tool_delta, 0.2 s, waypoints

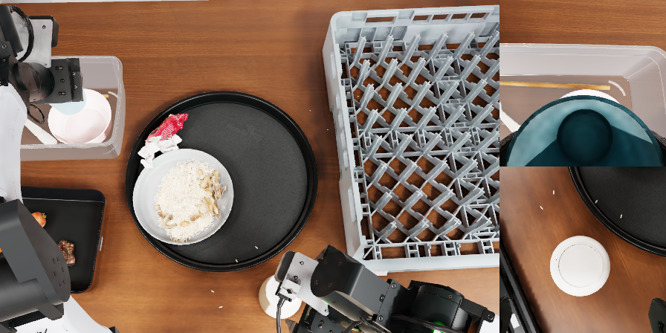R 84 750 86, -46 86 23, 42 -1 91, 90. L -327 722 438, -2 84 54, 100 0 4, 75. Camera 888, 0 93 36, 100 0 0

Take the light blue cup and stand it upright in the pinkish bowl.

R489499512500496503499 L484502514500496501496
